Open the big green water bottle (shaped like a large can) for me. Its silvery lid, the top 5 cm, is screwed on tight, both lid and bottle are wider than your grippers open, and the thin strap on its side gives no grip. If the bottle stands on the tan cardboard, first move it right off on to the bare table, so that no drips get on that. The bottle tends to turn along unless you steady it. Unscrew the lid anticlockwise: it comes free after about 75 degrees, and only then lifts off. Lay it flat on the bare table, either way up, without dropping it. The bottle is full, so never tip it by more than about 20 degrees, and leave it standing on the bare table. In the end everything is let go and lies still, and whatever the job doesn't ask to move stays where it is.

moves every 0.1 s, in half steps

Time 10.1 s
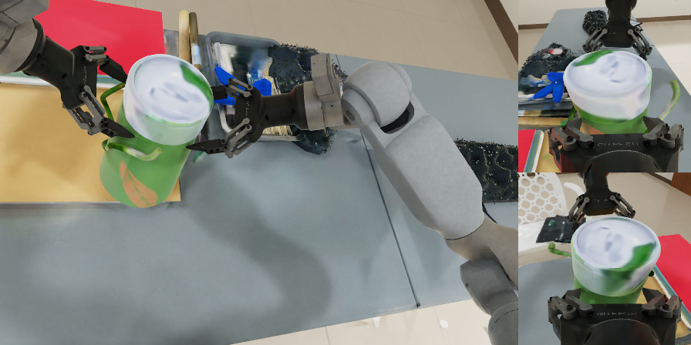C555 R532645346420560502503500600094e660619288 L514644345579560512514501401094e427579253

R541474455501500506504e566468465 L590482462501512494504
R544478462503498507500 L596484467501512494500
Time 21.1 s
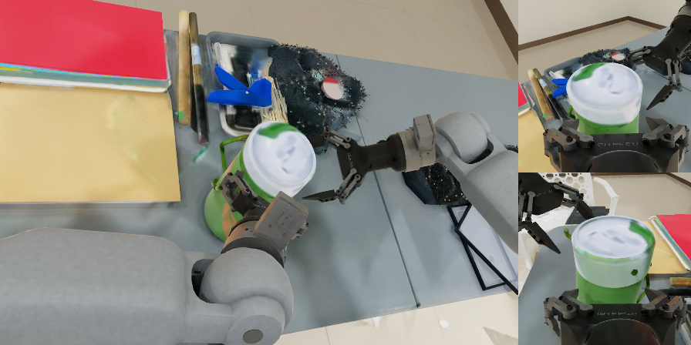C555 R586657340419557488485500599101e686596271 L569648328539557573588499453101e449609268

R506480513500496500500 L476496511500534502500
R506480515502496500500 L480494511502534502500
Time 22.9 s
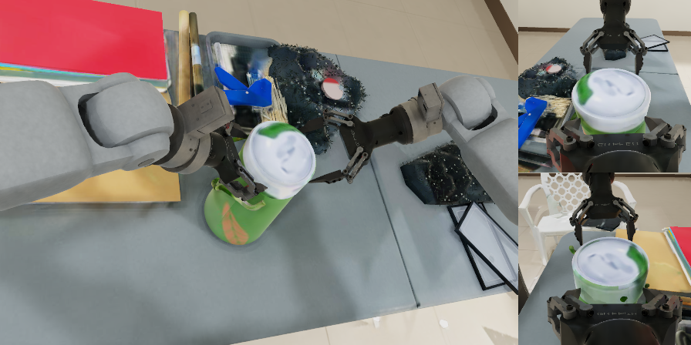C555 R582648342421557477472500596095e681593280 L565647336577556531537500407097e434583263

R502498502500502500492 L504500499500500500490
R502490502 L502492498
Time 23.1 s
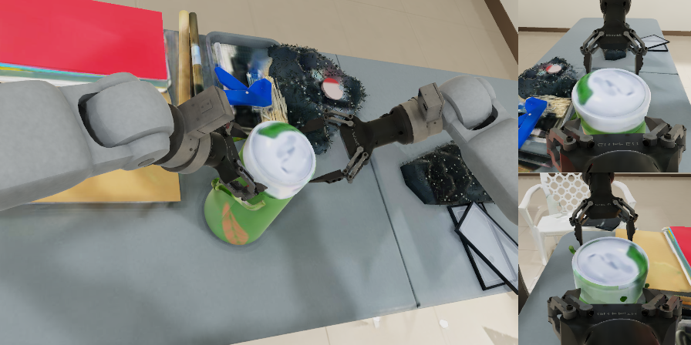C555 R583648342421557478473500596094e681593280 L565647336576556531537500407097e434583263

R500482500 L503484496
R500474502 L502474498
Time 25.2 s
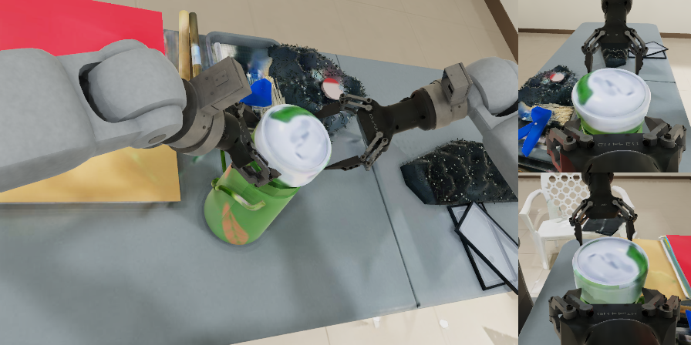C555 R582633341421557478473500596092e683588279 L564633336576556531538500407097e432577261

R475466450 L479466449e471466460
R480486457 L484486455
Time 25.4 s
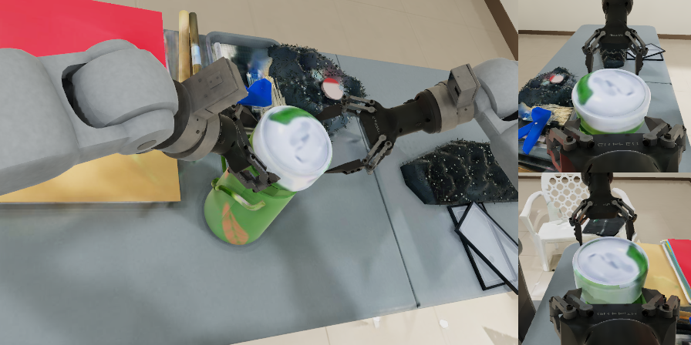C555 R580630337421557479473499596092e685586276 L562630331576556532538501407097e429574258

R480496453500504498500e520478471 L484498453500508502490
R474500442498510500500e529476456 L478502444500512502490
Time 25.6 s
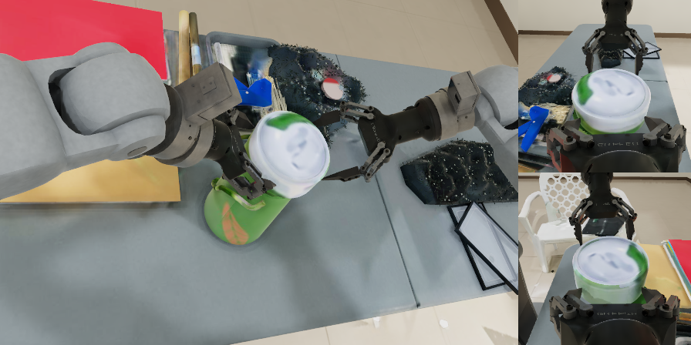C555 R578630333420557481476499597091e687585273 L560629328577556530536501407097e427573255

R474498438500508500500 L478502442498512500490
R475502436500508500500 L480504441498512500490
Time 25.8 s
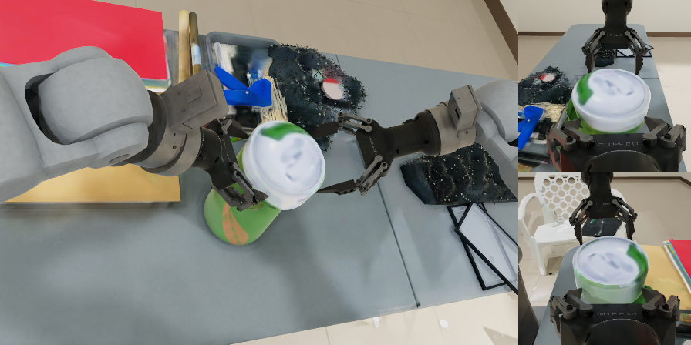C555 R576630327420557484479499598091e690583268 L557629323578556527532501405097e425572250

R471504431500510500500 L477506436498512500490e480484457
R471504431498508500500 L477506436498512500490e480484457
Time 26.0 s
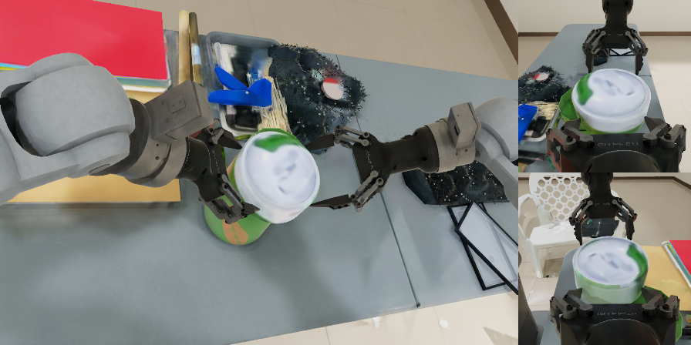C555 R574630322419557486482499598091e692581264 L555629318579556525529501404097e423571247

R471504431498508500500 L479506436500512500490
R470504429500508500500 L477506434500512500490
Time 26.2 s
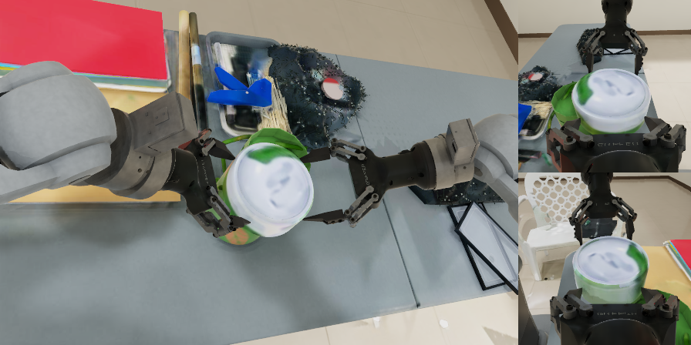C555 R570630315419557489487499599090e694579259 L551629312580556521525501403097e421570240

R470504427500508500500 L477506434498512500490
R472514429500510500500 L479516436498514500490
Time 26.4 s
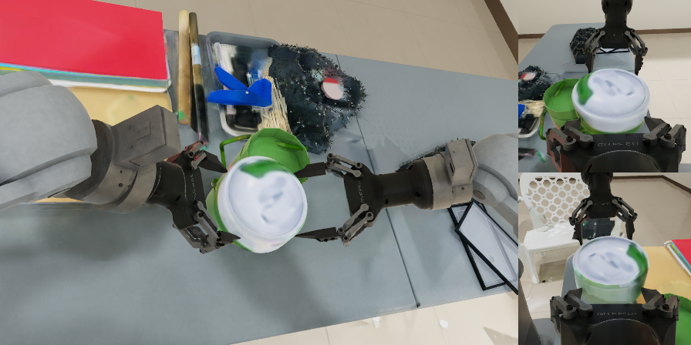C555 R567631308418557493491499600090e695577254 L548630306580556518521502402097e419571235

R472524429500512500500 L478526438498514500490
R472530429498512500500 L481532437496514499490
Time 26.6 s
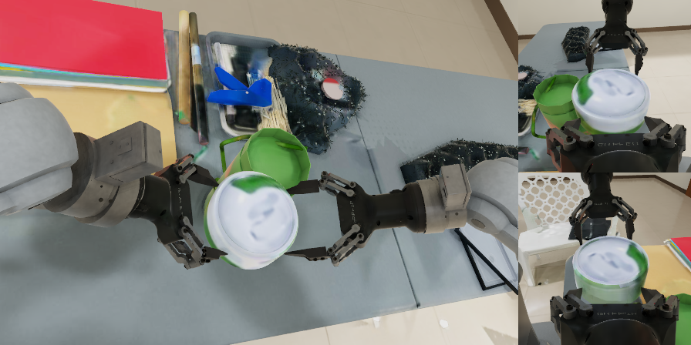C555 R565634302418557497495499600090e696575250 L545633301581557514516502401097e418571231

R480546445498508500500 L487548452498512500490
R485562462498506500500 L493564467498510500490
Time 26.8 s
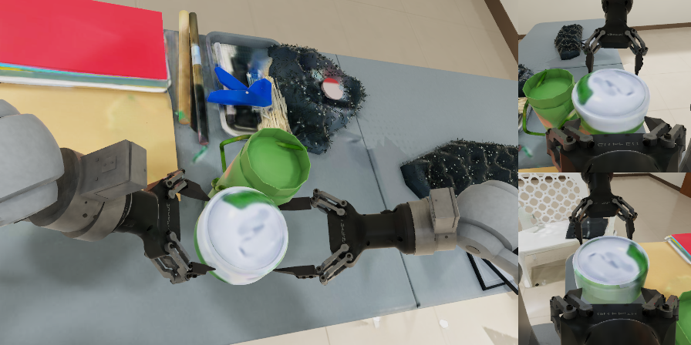C555 R563639298418558500499498600090e696574249 L544638297581557512513502401097e418572229

R488570470 L496572471496508499490
R493542479 L499546480
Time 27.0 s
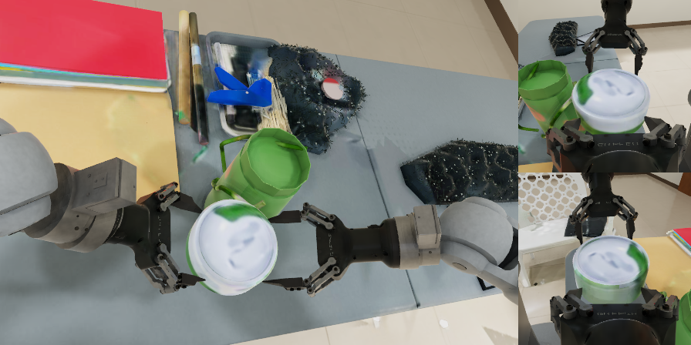C555 R563644296418558501500499600090e696574249 L543643296582557510511501401097e418573230

R495544489498502502500 L502548488e503524508
R496560497500504502500 L503562496500506500490e505530519
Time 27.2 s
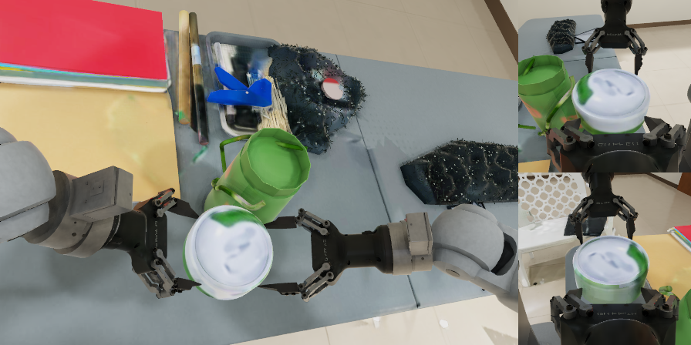C555 R562650295418558501501499600090e696575250 L543649295582557509510501400097e418576231

R497574493498504502500 L505578497498506500490
R496546497 L504550499
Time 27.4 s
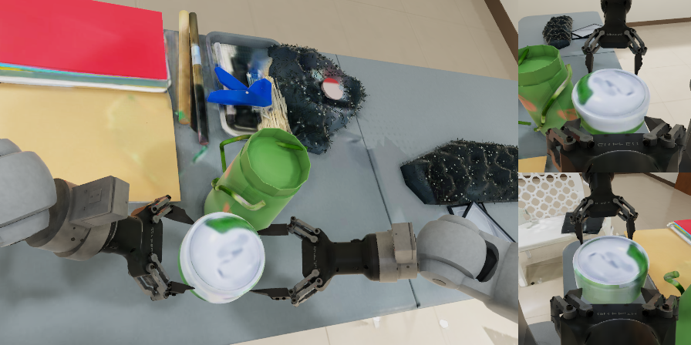C555 R562655295418558502502499600090e696577252 L543654295582557507508501400097e419578233

R497548495500502500500 L503552494498504500490
R496560497502504500500 L502564498
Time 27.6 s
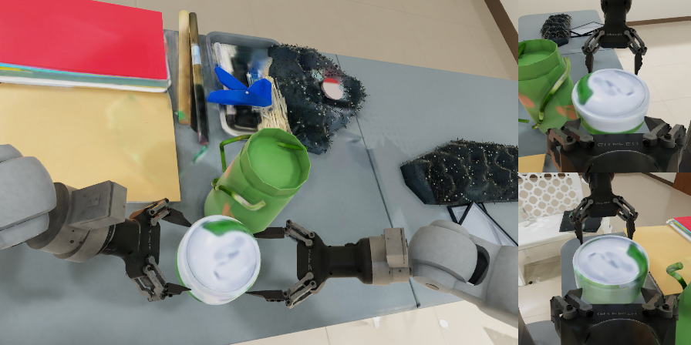C555 R562661295419558504504499600090e695579254 L543660295582557507507502400097e419580235

R497576493498504500500 L503578494498506500490
R497548495 L503552496
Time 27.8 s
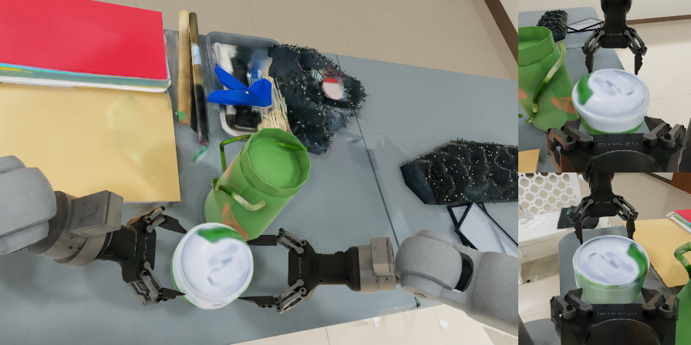C555 R562667294419558505505499600090e695581255 L543666295582557505506501400097e420582237

R496548497500502502500 L503552496e510530516
R496562499 L504564499498502500490e512538518
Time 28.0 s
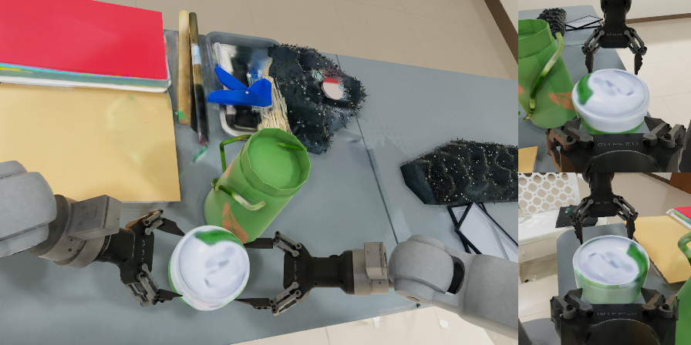C555 R562673294419558505506499600090e694583257 L543672295582557504504501400097e421585239

R497576495500502502500e488550512 L503578494496504499490
R496544499e493536503 L502548498
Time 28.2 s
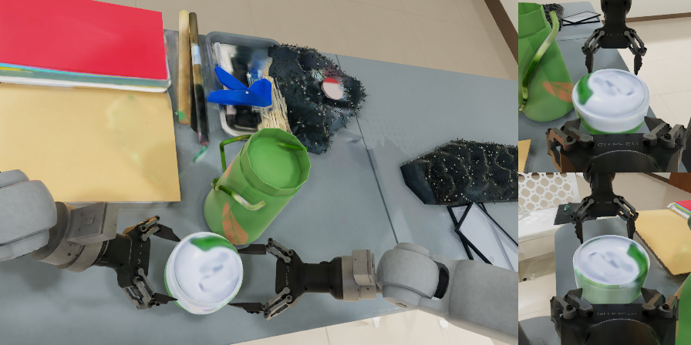C555 R562680294419558506507499600090e693587258 L543678295582557503503500400097e423588241

R496540497 L503546496
R496546501 L504550499
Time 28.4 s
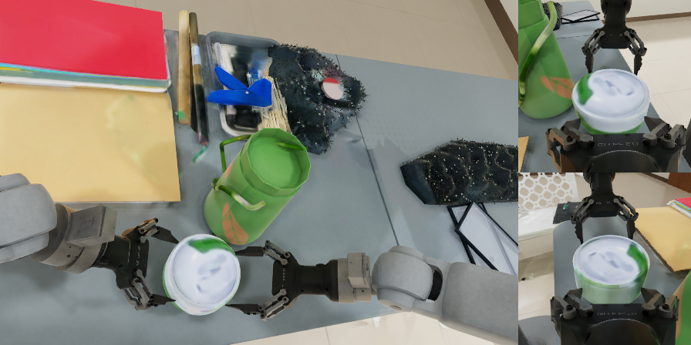C555 R562683294418557506507499600090e692590258 L543682295582557503503500400097e424590243

R496552497 L503556496
R496538499 L503542496
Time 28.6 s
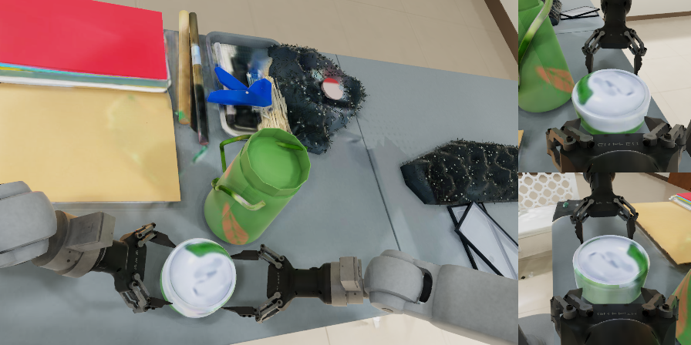C555 R563688294418557506507499600090e691593260 L543687295582557503503500400097e425592244

R496530499 L503534496
R496524499 L503530496
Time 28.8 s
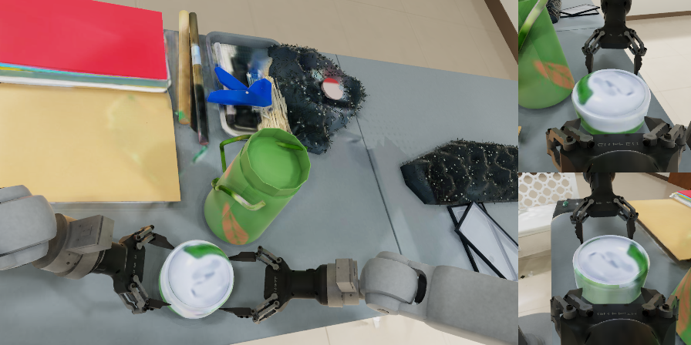C555 R562691294418557506507499600090e691594260 L543690295582557503503500400097e425593245

R496522497 L503526496e504520499
R496518499 L503522496e505518497
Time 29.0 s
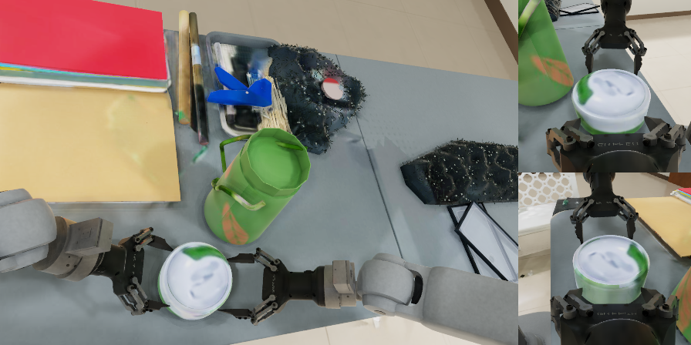C555 R563693294418558506507499600090e690595261 L543692295582557502503500400097e426595245

R494516499 L502520498
R496514499 L502518498
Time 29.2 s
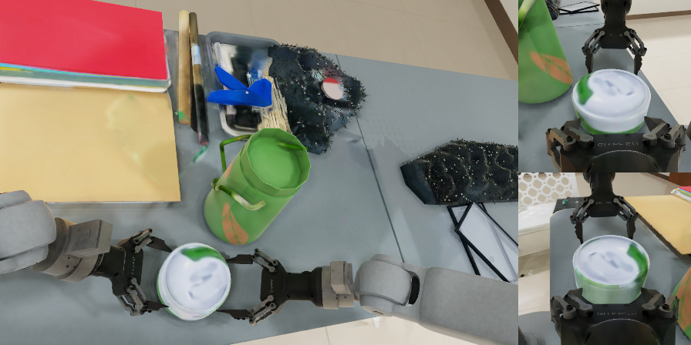C555 R562695294418557506507499600090e690596261 L543694295582557502503500400097e426596245

R496514499 L503518496
R496512499 L503518496
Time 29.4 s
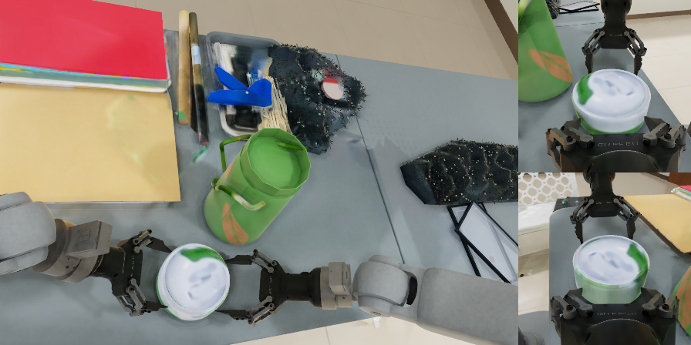C555 R562696294418557506507499600090e689597261 L543695295582557502503500400097e426596245

R496508499 L503512496
R496502499 L503508496
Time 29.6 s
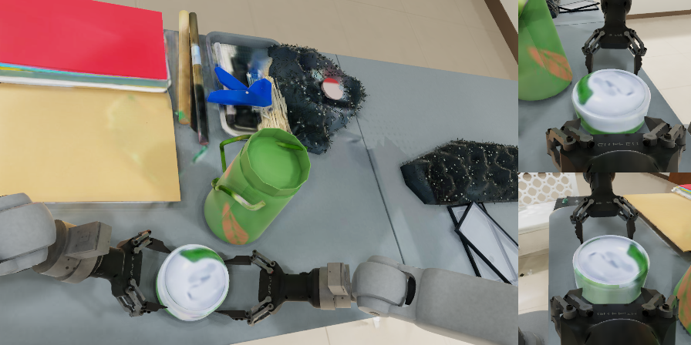C555 R562697294418557506507499600090e689597262 L543695295582557502503500400097e427597245

R496500499 L503504496
R496500499 L503504496
R496500499 L503504496
R496500499 L503504496
R496500499 L503504496
R496500499 L503504496
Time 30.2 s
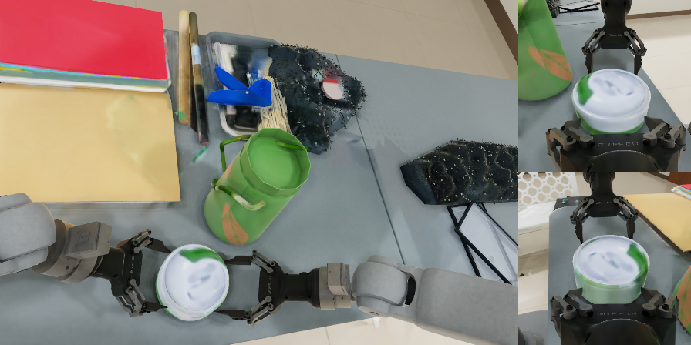C555 R562697294418557506507499600090e689598262 L543695295582557502503500400097e427597245

R498500498500500500514 L501504496500500500514
R502500498500500500512 L497504495500500500506
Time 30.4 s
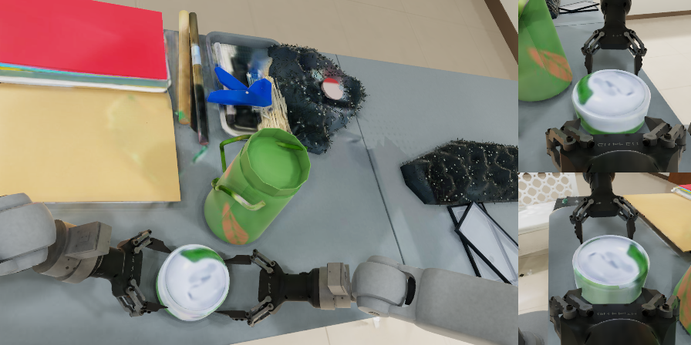C555 R562696294418557506507499600095e689597261 L543695295583556502503500400099e426597245

R529476496500500500510 L468482496
R561456495 L437460499
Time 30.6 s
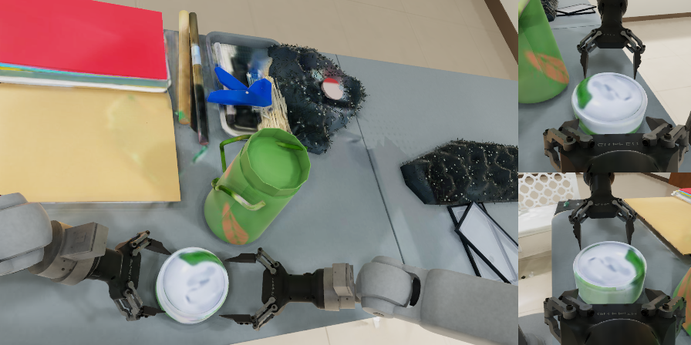C555 R565693293418556506507500600101e691594260 L540692293583556501502499400101e425595243

R575432498 L424434507
R571418498 L432416507
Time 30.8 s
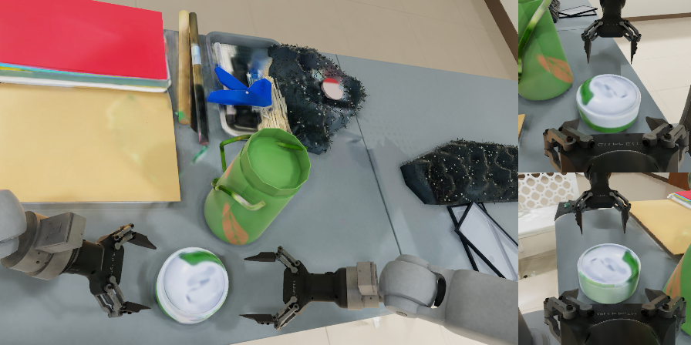C555 R570688293418557506507500600101e694587256 L535687293583556501502499400101e422591239

R565408497 L436408507
R565408497 L437408505e476464426
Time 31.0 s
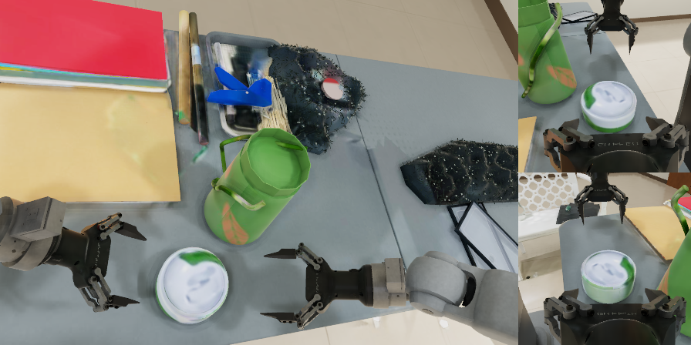C555 R576678292418557506507500600101e696577251 L529678293583556501502499400101e419586232

R540446500 L461446505e487484452
R518486503 L485484508
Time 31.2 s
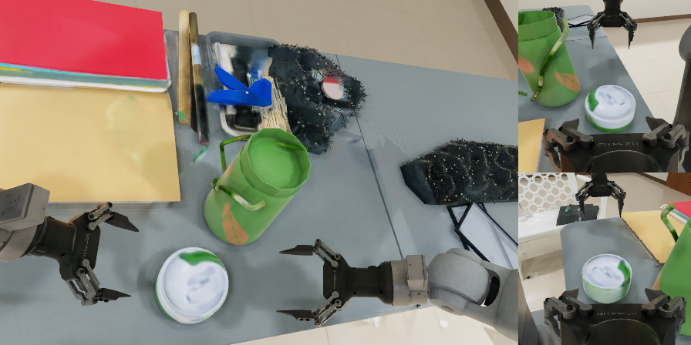C555 R581671293418557507507499600101e697570246 L524670294583556502502500400101e418584227

R504502499 L498506500
R506504499 L495506503
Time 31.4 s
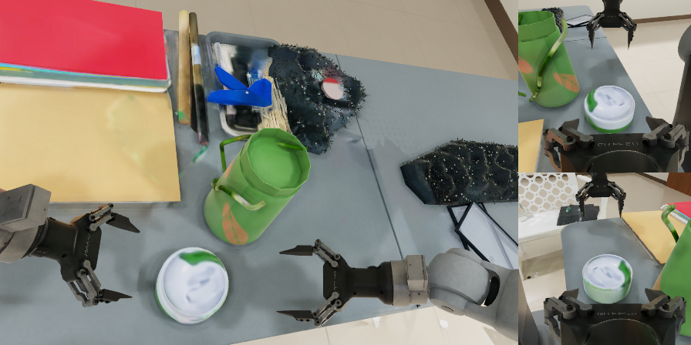C555 R581671292418557506507499600101e697570246 L524670294583556502502500400101e418584227

R504504499 L493506503
R504504499 L493506503
L493504503
L494504501
L496504501
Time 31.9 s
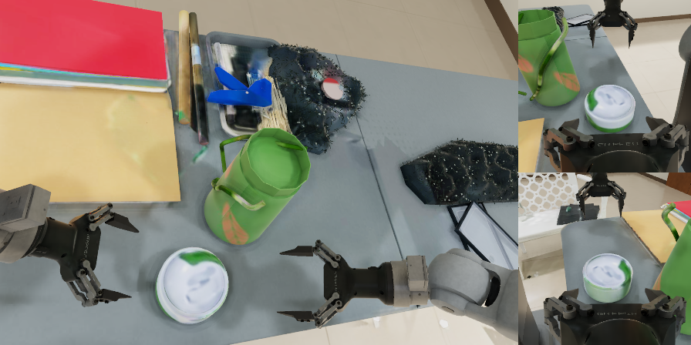C555 R581671292418557506507499600101e697570246 L524671294583556502502500400101e418584227

hold
hold
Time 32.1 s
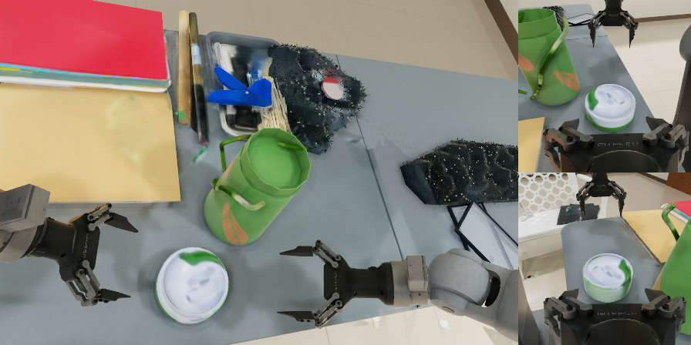C555 R581671292418557506507499600101e697570246 L524671294583556502503500400101e418584227

hold
hold
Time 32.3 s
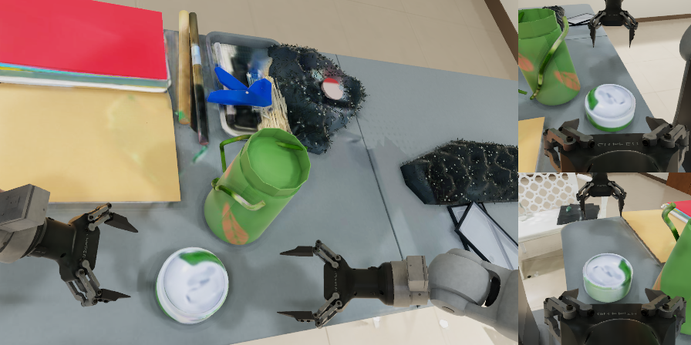C555 R581671292418557506507499600101e697570246 L524671294582556502503500400101e418584227

hold
hold
